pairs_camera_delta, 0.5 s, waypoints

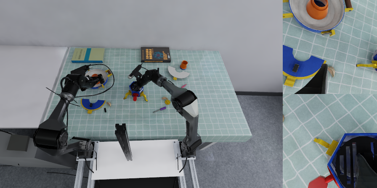R -35 -61 1027, -42 20 88, 58 -69 43, 16. L -273 -64 889, 11 -1 99, 93 -35 -10, 91. Camera 968, 2 -52 -85

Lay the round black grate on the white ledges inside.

R: position x=-1 y=+5 z=+9 rotation rx=+0.0 ry=+0.1 rz=+0.3 grip=-16 | L: position x=+0 y=+0 z=+0 rotation rx=+0.0 ry=+0.0 rz=-0.1 grip=+1
